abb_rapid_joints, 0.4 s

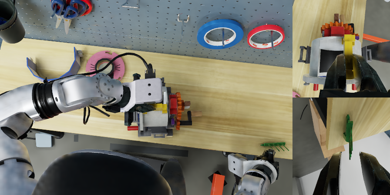R joints 5 -60 43 -8 -52 57 19, 162 -359 72, 49 -52 -70, 87 23 44, 23. L joints -63 47 -55 -18 -57 55 -18, 233 -16 189, 5 -63 -78, -98 -17 7, 10. Camera 105 -19 811, 23 3 -97, 14 -99 0
T_ROB_R: MoveAbsJ [5.3,-60.3,43.4,-7.7,-51.9,56.6,19.2], vmax, fine, tool0;
T_ROB_R: g_MoveTo 23.2;
T_ROB_L: MoveAbsJ [-62.8,46.5,-55.0,-17.8,-57.0,54.8,-18.0], vmax, fine, tool0;
T_ROB_L: g_MoveTo 9.8;

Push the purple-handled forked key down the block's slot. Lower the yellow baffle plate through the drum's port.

T_ROB_R: g_MoveTo 24.0;
T_ROB_L: MoveAbsJ [-60.1,46.0,-57.1,-15.7,-53.2,50.5,-19.1], vmax, fine, tool0;
T_ROB_L: g_MoveTo 0.0;
